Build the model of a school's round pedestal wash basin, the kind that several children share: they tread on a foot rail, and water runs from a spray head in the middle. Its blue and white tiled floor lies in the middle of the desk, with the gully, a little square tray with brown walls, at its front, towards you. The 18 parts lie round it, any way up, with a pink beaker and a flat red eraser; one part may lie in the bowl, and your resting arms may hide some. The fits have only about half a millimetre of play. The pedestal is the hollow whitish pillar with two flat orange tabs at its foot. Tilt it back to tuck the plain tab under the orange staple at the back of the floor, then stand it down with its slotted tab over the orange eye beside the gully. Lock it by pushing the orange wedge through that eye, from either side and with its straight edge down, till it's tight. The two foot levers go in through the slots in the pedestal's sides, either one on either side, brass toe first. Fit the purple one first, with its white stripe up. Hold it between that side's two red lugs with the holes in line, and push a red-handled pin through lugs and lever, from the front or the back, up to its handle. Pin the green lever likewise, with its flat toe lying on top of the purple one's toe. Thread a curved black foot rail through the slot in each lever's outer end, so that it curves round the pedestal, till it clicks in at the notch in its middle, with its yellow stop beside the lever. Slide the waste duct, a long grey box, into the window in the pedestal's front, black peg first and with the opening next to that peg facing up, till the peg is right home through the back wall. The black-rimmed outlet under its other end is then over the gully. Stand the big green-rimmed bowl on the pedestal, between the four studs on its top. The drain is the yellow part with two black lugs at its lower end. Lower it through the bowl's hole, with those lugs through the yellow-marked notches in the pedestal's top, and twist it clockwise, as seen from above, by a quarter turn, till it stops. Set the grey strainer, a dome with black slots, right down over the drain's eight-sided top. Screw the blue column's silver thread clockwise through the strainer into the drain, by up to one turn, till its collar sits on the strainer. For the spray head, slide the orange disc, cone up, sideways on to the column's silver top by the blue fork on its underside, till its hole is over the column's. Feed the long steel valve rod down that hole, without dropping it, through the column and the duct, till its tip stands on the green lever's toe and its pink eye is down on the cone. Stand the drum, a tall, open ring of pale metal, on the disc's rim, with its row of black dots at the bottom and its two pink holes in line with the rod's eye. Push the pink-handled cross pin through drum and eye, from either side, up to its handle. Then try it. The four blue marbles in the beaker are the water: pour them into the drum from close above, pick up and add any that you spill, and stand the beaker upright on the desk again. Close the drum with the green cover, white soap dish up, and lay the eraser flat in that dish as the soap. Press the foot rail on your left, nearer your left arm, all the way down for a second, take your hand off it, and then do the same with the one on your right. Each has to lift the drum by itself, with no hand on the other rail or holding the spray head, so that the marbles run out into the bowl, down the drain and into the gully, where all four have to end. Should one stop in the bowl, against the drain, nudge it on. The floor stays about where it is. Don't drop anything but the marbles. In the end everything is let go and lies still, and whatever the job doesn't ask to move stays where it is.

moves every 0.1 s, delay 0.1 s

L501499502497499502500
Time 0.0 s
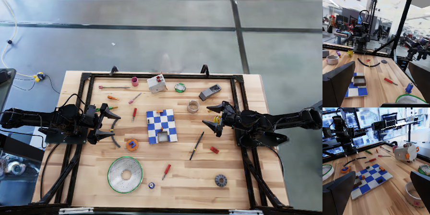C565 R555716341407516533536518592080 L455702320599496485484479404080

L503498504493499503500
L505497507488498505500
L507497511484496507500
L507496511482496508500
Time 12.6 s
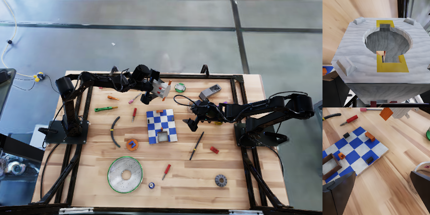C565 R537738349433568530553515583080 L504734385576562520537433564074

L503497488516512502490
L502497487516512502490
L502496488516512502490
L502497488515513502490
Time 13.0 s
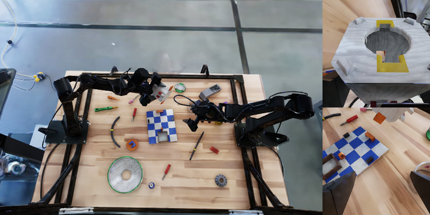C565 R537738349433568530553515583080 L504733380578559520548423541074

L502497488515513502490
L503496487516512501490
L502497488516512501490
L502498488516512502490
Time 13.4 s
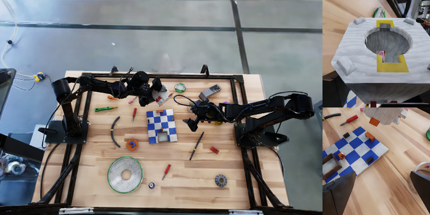C565 R537738349433568530553515583080 L505732375580557518555418515074

L501498488516512502490
L502498488516512502490
L502498487515512502490
L502497488515512501490
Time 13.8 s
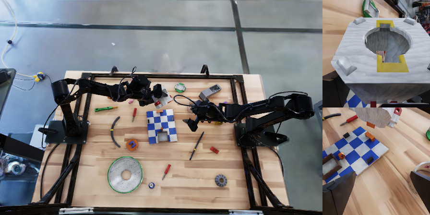C565 R537738349433568530553515583080 L506731370582555516557419488074

L501499487516512501490
L501499487516512501490
L501498488516512501490
L501499488516512501490
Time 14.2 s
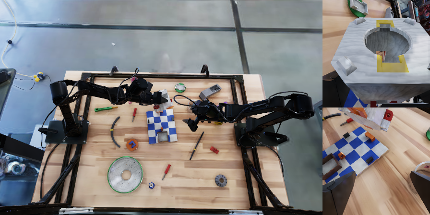C565 R537738349433568530553515583080 L506731365584553513554425461074

L500499487516512501490
L500499486516512501490
L500499488516512501490
L501500487516512501490
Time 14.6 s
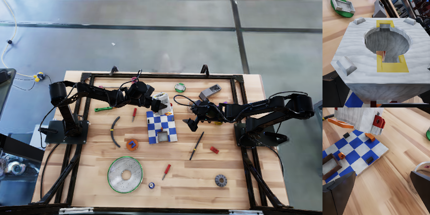C565 R537738349433568530553515583080 L506731360585552510546437437074

L501500487515512500490
L500500487516512500490
L500500487516512500490
L499500487516512500490
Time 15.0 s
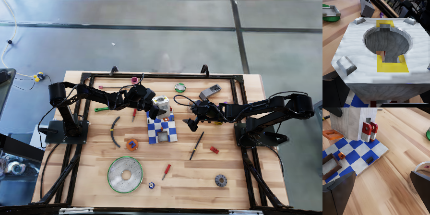C565 R537738349433568530553515583080 L506732354586550506533453418074

L499501486516511500490
L500501486516511500490
L500502488514511500490
L500502490513510500490
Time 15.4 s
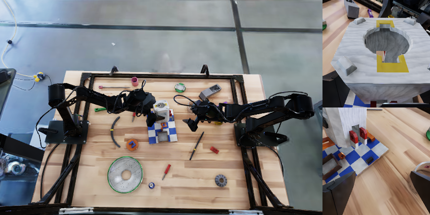C565 R537738349433568530553515583080 L505732348587549502519471406074

L500507494509506500490
L500510497504503500490
L500509500
L500507501
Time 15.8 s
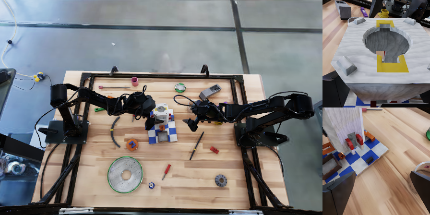C565 R537738349433568530553515583080 L505736347587549501513478403074

L501506501
L501505500
L500503500
L500504500
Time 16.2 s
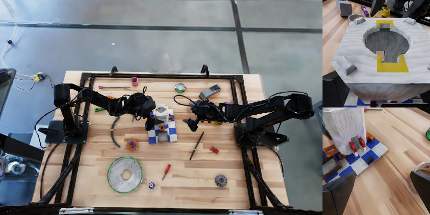C565 R537738349433568530553515583080 L505738347587549501513478403074

L500504500
L500505501
L501503500
hold
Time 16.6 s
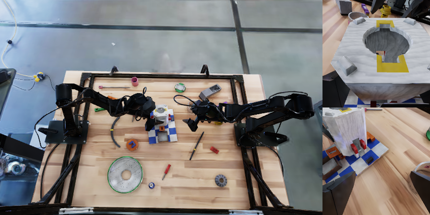C565 R537738349433568530553515583080 L505740347587549501513478403074

hold
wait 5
L500502500500500499490
L500504499
L499504499
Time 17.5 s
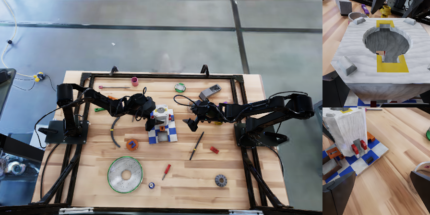C565 R537738349433568530553515583080 L505740347588548501512478403074

L499504499500500499490
L500505500
L500504500
L499502502
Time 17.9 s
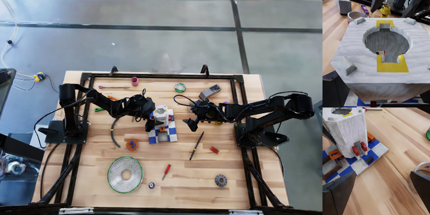C565 R537738349433568530553515583080 L505742347588547501512479403074

L499500504
L499500505
L500500505
L499500504
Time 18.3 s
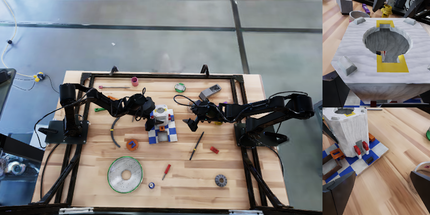C565 R537738349433568530553515583080 L505742348588547501512478403074

L499500505
L499502502503500500490
L500503499505500500490
L500504498506500501490
